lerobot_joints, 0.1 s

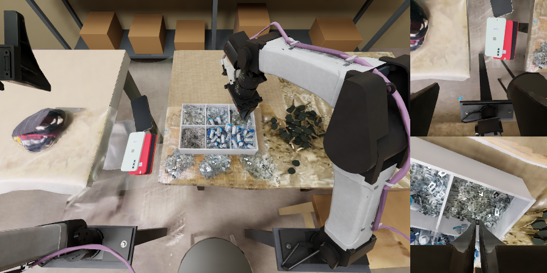R joints 26 126 102 -59 1 4, 377 -117 54, 12 4 -99, 38 -93 1, 3. L joints 11 86 110 -86 6 10, 279 339 317, 47 -1 -88, -2 -100 0, 87. Camera 50 -3 571, 43 1 -90, 1 -100 -1
{"right_j1.pos": 25.9, "right_j2.pos": 125.8, "right_j3.pos": 101.9, "right_j4.pos": -58.8, "right_j5.pos": 0.8, "right_j6.pos": 3.5, "right_grip.pos": 4, "left_j1.pos": 10.9, "left_j2.pos": 85.8, "left_j3.pos": 109.9, "left_j4.pos": -86.5, "left_j5.pos": 6.0, "left_j6.pos": 10.4, "left_grip.pos": 100}

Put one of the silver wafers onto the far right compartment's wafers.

{"right_j1.pos": 24.9, "right_j2.pos": 126.4, "right_j3.pos": 100.7, "right_j4.pos": -57.4, "right_j5.pos": 0.8, "right_j6.pos": 4.0, "right_grip.pos": 0, "left_j1.pos": 10.9, "left_j2.pos": 85.8, "left_j3.pos": 109.9, "left_j4.pos": -86.5, "left_j5.pos": 6.0, "left_j6.pos": 10.4, "left_grip.pos": 100}
